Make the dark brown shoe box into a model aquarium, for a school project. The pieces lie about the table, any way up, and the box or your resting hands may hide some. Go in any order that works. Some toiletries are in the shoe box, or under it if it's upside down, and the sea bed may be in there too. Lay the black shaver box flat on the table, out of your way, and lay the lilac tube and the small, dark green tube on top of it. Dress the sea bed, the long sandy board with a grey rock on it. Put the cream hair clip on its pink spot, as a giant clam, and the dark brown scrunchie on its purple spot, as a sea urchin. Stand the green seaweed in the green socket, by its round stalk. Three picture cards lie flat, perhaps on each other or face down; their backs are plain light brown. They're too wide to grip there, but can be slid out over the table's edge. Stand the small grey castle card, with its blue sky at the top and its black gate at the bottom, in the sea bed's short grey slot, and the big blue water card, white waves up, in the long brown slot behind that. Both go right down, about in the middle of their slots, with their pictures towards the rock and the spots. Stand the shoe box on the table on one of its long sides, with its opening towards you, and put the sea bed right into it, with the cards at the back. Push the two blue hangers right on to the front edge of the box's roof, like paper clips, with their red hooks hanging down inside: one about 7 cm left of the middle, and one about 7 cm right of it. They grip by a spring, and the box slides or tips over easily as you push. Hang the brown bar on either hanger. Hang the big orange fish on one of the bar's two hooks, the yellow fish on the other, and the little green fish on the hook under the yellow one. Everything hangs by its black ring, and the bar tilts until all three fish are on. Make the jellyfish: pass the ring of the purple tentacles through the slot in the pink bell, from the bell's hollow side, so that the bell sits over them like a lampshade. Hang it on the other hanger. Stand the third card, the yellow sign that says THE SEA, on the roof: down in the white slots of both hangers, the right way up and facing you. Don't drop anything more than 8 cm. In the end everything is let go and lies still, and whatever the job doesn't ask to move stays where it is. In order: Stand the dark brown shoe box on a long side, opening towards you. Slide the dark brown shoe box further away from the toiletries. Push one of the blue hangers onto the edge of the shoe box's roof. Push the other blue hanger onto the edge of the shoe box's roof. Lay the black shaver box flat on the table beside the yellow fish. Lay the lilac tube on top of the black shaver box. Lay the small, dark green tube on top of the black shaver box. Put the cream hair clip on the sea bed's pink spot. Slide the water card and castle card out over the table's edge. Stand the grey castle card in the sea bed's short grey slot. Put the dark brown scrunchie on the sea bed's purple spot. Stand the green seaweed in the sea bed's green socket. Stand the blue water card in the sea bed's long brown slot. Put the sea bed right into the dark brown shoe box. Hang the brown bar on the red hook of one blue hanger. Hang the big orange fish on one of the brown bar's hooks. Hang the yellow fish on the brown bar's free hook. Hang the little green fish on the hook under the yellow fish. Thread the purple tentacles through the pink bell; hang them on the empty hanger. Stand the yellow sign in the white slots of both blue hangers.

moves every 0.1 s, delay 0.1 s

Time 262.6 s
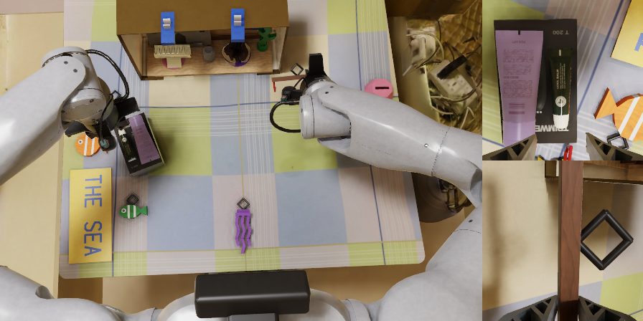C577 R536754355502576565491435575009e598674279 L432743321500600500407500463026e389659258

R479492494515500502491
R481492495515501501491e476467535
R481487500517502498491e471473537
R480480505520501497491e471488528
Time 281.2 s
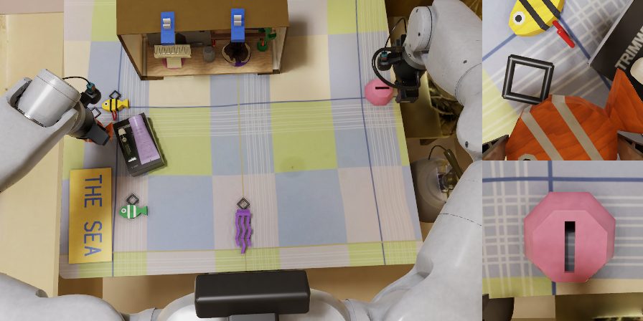C577 R586766354500600500499500600081e586656292 L416759326497599515582511444055e387663253

L540475513517503501490
L537483511515503501490
L531488509512502501490e503497508
L533489510512503501490e505496513
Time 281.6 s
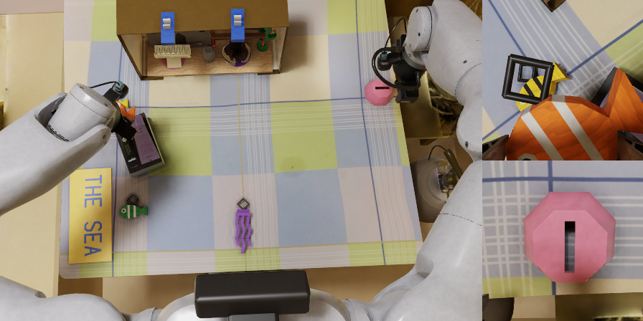C577 R586766354500600500499500600081e586656292 L430750332493592538580528447055e387664252

L532489512514503502490
L532491509512502501490
L532495508511502501490
L535494511513503501490
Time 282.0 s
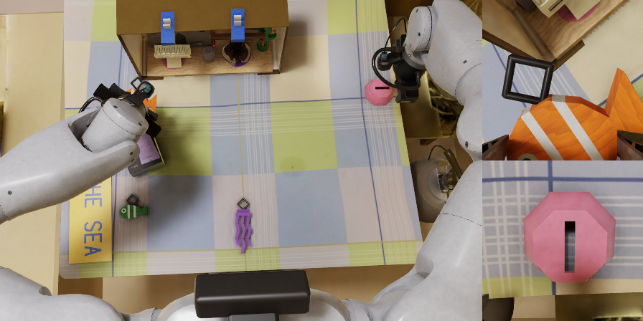C577 R586766354500600500499500600081e586656292 L442746337491583555578540451055e390664258

L532496509512503501490
L532497508512502501490e516507521
L534496510513502502490e520509523
L531496509511503502490
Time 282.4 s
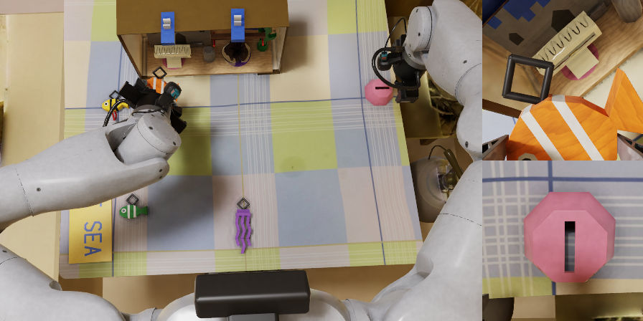C577 R586766354500600500499500600081e586656292 L454743343490570570575552459055e395669265

L531498509511502501490
L532498511513502502490
L531499508511503501490
L530500508512502501490
